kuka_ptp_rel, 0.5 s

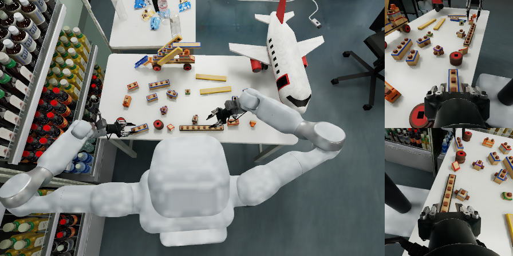R joints 22 25 -74 104 35 -9 -54, 383 -132 70, -8 61 -79, 98 17 3, 47. L joints -35 -4 97 -100 -45 -2 46, 387 279 46, 20 -68 -71, -96 -27 -1, 41. Camera -27 -25 1216, 32 -1 -95, -6 -100 -1

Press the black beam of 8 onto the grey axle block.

R: PTP_REL {A1 -4.76, A2 -3.55, A3 -0.22, A4 2.12, A5 5.69, A6 -0.16, A7 8.55}
R: GRIP(47.3)
L: GRIP(41.3)
